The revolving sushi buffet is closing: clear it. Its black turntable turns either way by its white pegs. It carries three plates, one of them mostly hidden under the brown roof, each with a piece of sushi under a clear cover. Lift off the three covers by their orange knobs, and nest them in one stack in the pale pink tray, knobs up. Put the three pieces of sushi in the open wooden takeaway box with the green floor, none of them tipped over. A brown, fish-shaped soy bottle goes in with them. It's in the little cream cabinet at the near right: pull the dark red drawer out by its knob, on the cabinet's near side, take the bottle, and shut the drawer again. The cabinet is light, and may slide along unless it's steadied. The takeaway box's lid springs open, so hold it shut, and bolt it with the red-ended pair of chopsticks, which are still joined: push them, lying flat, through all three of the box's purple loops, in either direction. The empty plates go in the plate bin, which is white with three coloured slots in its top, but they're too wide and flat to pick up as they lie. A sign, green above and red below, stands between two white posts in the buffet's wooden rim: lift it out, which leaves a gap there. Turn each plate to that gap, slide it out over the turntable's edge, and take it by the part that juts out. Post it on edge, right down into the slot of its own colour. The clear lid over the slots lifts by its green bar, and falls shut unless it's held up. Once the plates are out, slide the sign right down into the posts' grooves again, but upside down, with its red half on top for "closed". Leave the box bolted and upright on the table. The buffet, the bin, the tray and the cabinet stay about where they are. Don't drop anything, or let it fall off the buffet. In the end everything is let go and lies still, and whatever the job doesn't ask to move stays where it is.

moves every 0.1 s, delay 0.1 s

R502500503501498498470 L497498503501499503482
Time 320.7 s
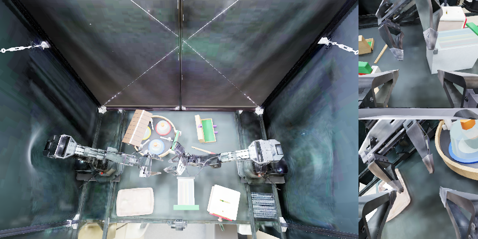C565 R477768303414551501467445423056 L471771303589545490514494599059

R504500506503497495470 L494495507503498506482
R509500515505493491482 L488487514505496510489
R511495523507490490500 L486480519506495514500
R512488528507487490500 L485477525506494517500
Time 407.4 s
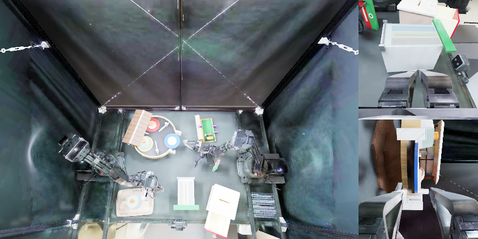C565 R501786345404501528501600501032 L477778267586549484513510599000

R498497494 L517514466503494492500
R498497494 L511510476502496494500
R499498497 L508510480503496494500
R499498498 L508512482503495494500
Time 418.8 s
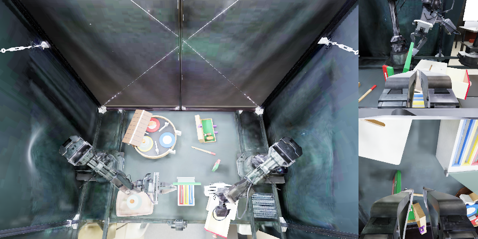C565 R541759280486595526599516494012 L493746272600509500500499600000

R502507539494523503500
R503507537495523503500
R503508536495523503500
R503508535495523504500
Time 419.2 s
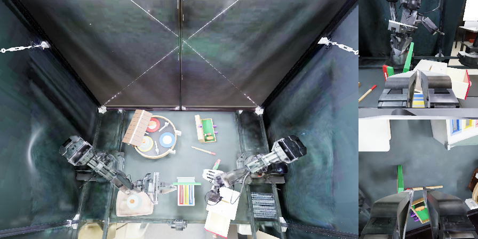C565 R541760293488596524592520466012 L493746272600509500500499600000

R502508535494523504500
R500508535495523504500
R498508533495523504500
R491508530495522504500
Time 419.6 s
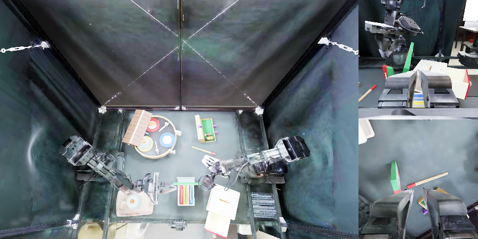C565 R540761306488597521578523441012 L493746272600509500500499600000

R485509528495522505500
R476510525494521505500
R469510523494520505500
R465510522494520506500
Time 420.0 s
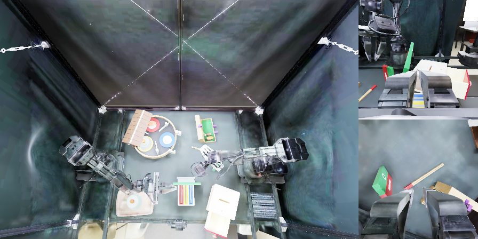C565 R531763316486597518556523420012 L493746272600509500500499600000

R465510522495519506500
R465509522495519506500
R465509522495518506500
R464508522494517507500
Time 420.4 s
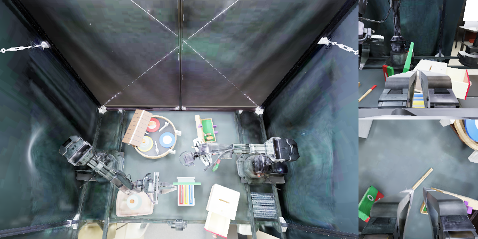C565 R521765323483597517538522410012 L493746272600509500500499600000

R464509523494517507500
R464508523495517508500
R464508523495517507500
R465508523495516507500
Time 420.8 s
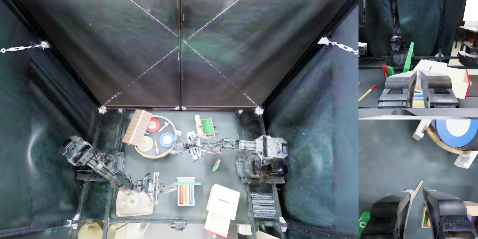C565 R508768332478596515514519403012 L493746272600509500500499600000

R465507523495515507500
R464506523495515508500
R464507523494515508500
R463507522494514508500
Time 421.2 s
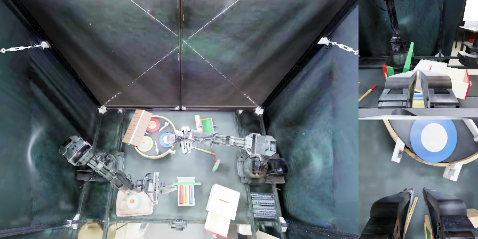C565 R497770339473595514498514401012 L493746272600509500500499600000

R463506520495514508500
R461507517495513508500
R460507513495512508500
R459506512495510508500
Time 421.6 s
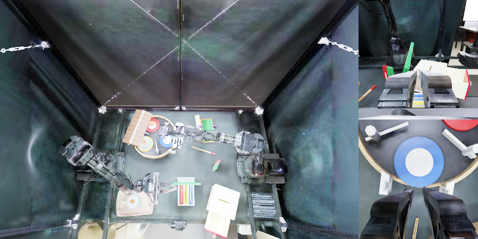C565 R482773346467594513480507402012 L493746272600509500500499600000

R459505513495510508500
R459506513496508506500
R461506512497506505500
R473502507498503503500
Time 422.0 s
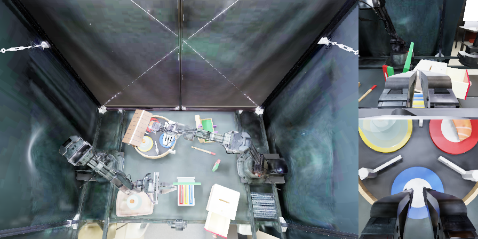C565 R470776350463592513472502404012 L493746272600509500500499600000

R479504505
R481505505
R482506506
R486503504
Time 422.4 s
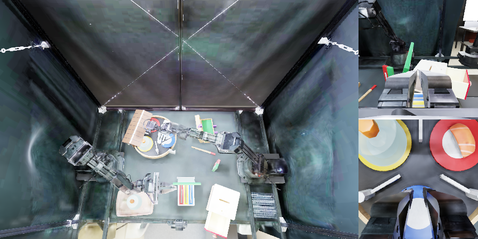C565 R463780352463592512472501404012 L493746272600509500500499600000

R490503503
R493503502
R494503502
R495502502
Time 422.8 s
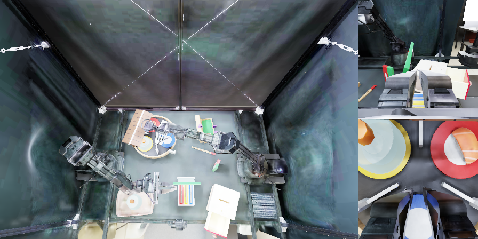C565 R461783353464592512472501404012 L493746272600509500500499600000

R494502502
R494501502
R494501502
R496497501
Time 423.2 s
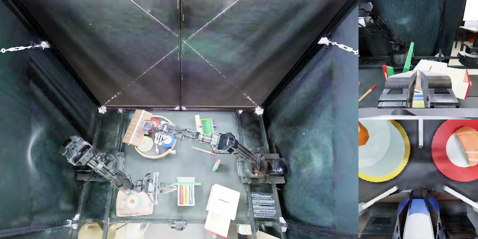C565 R460786353464592512472501404012 L493746272600509500500499600000

R497496501
R497494501
R498494500
R498493500
R498494501
R499495499
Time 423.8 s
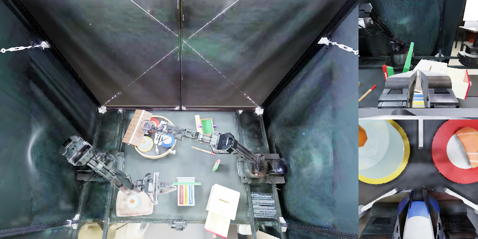C565 R460786353463592512472501404012 L493746272600509500500499600000

R499495500
R499494501
R500495501
R500495501
R500496500
R500496500
R500496499
R499496499
R500496500
R500497500
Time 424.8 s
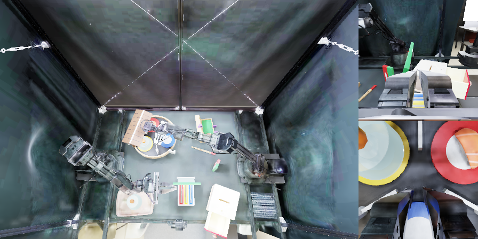C565 R459785353462592512471501404012 L493746272600509500500499600000

hold
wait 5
R500502500
R500504500
R500507500
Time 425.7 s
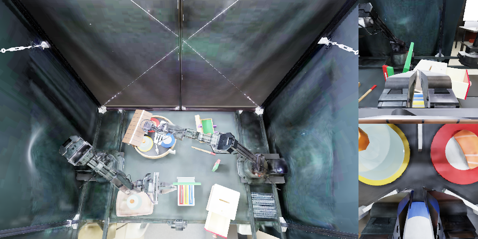C565 R459785354462592512471501404012 L493746272600509500500499600000

R500509500
R501508500
R501511500
R501512500
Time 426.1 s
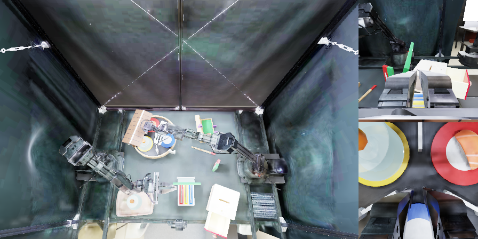C565 R459786354461591512471501404012 L493746272600509500500499600000

R501511499
R502514499
R501514499
R502515499
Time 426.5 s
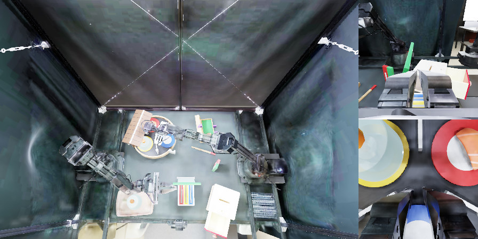C565 R459787354460591513471501404012 L493746272600509500500499600000

R502515498
R500500500500500500500
R500500500
hold
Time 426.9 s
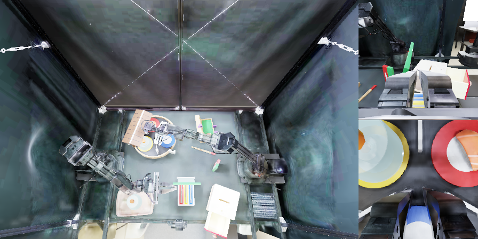C565 R459787354460591513471501404012 L493746272600509500500499600000

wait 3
R502501500
R505500499
R510499498
R515499497
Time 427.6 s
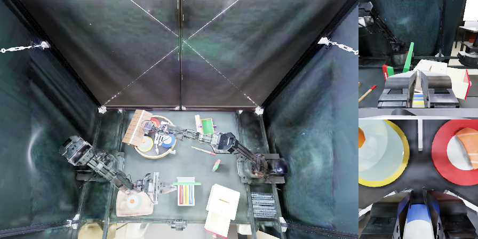C565 R460787353460591512471500404012 L493746272600509500500499600000

R519500496
R521501497
R520503496
R519504496
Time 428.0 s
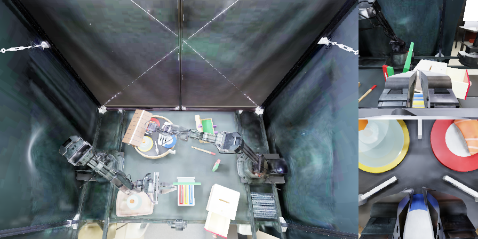C565 R466786352459591513471500404012 L493746272600509500500499600000

R514504497
R511503498
R507504500
R504503499
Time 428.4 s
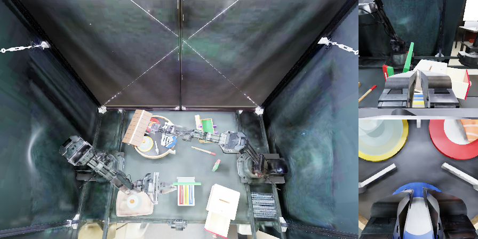C565 R469785351459591513470500404012 L493746272600509500500499600000

R503495500
R502488500501499500500
R506480499504495502500
R508474498507492505500
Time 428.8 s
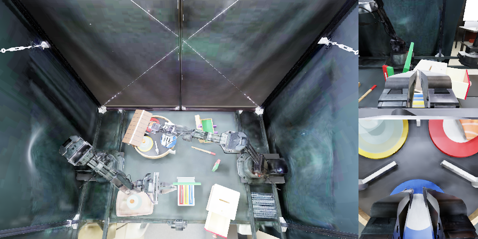C565 R470782351459590513472501404012 L493746272600509500500499600000

R515479496510488507500
R520490494512486507500
R521497493514485507530
R521498493515484508530
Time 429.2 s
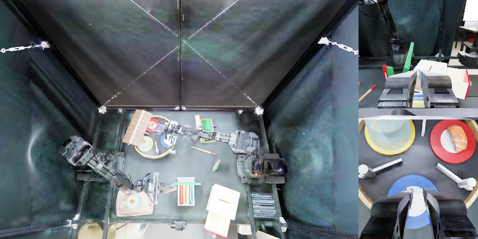C565 R476773350446582519489515402032 L493746272600509500500499600000

R520500491516484508518
R520501492516485508500
R519504491516486507500
R519507491516486506500
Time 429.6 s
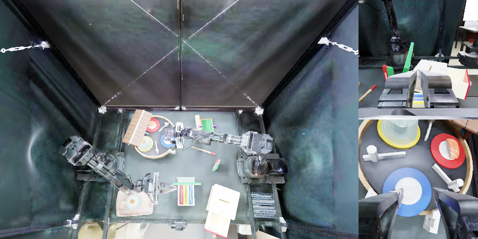C565 R482770349434572523502532405041 L493746272600509500500499600000

R518510491517486506500
R518513492518486506500
R518515491518487506500
R518517492518488506500
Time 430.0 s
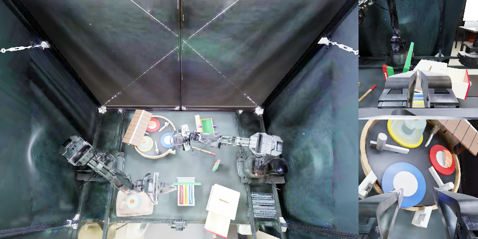C565 R488770347424559526512553416041 L493746272600509500500499600000

R519517492518488506500
R519518493518490506500
R519519494518492506500
R520518496518492506500
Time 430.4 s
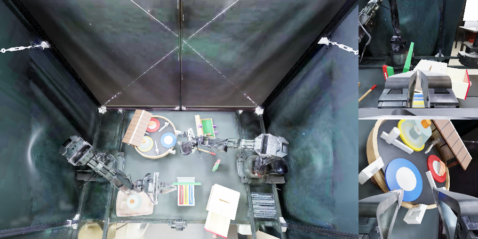C565 R494771344414542528517576437041 L493746272600509500500499600000

R520518495518492506500
R520519495519493506500
R518519494519494506500
R517524495519494505500
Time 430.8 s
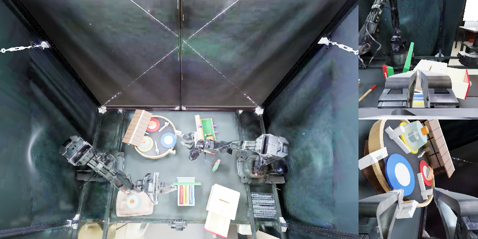C565 R499770343407524528511591461042 L493746272600509500500499600000

R514531496518495504500
R510534498518496504500
R506537497517496504500
R505537498515497503500
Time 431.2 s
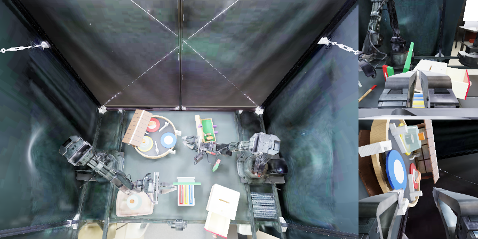C565 R500774343404506528502599485042 L493746272600509500500499600000

R505534498511498501500
R505532498507499499500
R504530497505499498500
R504529498504499498500
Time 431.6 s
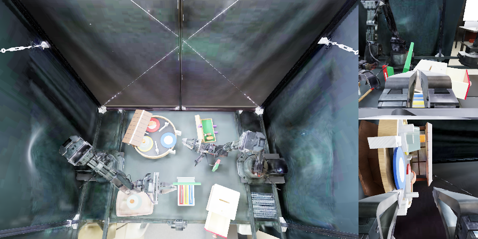C565 R500778343404500527499600496042 L493746272600509500500499600000

R504528499504499499500
R503526499
R504525499
R504523498499500496500
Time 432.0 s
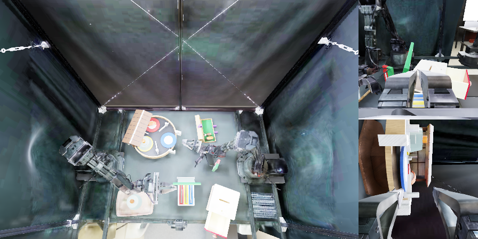C565 R500780343404496526496600501042 L493746272600509500500499600000

R504520498499500496500
R504519498499500496500
R504519498499500496500
R504519497498500496500
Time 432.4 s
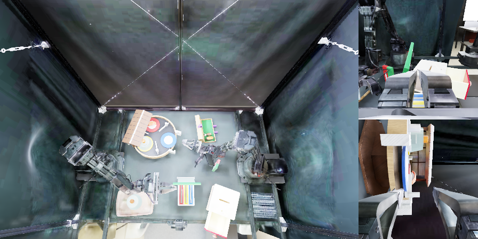C565 R500781343404496526496600502042 L493746272600509500500499600000

R503519498498500496500
R503514498498500497500
R503509497
R502505498
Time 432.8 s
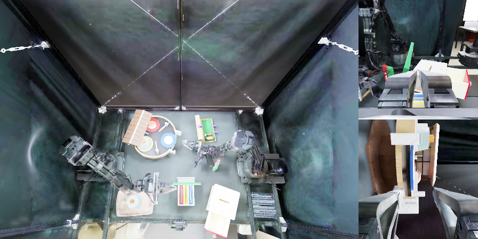C565 R501784343404498527498600501042 L493746272600509500500499600000

R502503498
R501503498
R501502499
hold
